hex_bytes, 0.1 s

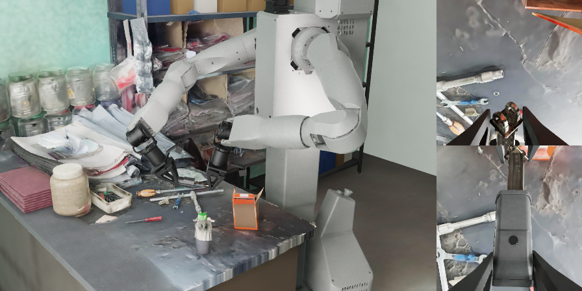R -151 744 1677, 61 79 -2, -6 2 -100, 34. L -24 759 1666, -27 96 3, -5 2 -100, 30. Camera 885, 0 34 94, 100 0 0

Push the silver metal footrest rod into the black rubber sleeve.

8047EE80481A80280AFFF7D0801811800800800FFF
